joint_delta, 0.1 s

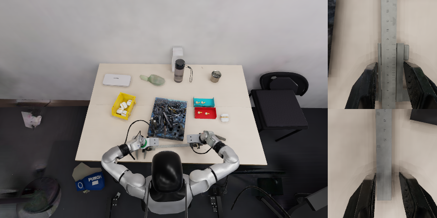R joints -64 -81 73 -4 30 12 54, 245 -183 15, 0 40 -92, 100 -1 0, 26. L joints -75 65 -74 -20 -37 45 -42, 241 88 14, 0 -37 -93, -100 1 0, 29. Camera -29 12 1076, 45 -2 -89, -6 -100 -1

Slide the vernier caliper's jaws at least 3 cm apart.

R499500500500502502507506 L500500500500500500500471
